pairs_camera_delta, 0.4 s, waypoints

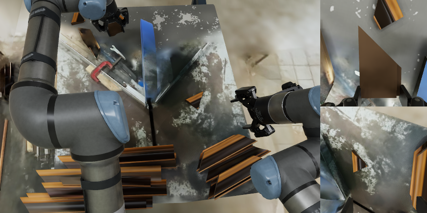R 245 22 779, -31 10 94, 42 91 4, 87. L -178 -304 1012, 11 39 92, 96 -29 1, 56. Camera 939, 5 -37 -93

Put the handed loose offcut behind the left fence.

R: position x=+54 y=+50 z=+11 rotation rx=-16.3 ry=+16.2 rz=+0.4 grip=-1 | L: position x=-17 y=+10 z=+84 rotation rx=+1.2 ry=-9.9 rz=-0.2 grip=-41
